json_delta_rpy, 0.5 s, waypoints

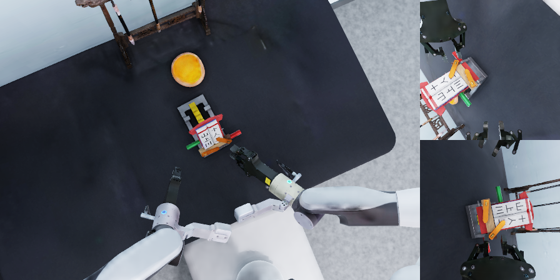R 406 -39 86, 80 49 -35, 48 -15 86, 24. L 396 140 107, 57 -25 -79, -59 54 -60, 21. Camera 332 64 1274, 11 -4 -99, -34 -94 0

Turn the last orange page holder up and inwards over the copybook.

{"right": {"position": {"x": -8.6, "y": 36.4, "z": -4.0}, "rotation": {"roll": 0.3, "pitch": 0.0, "yaw": 0.2}}, "left": {"position": {"x": -4.0, "y": 36.8, "z": 1.2}, "rotation": {"roll": -3.4, "pitch": 1.4, "yaw": 3.8}}}
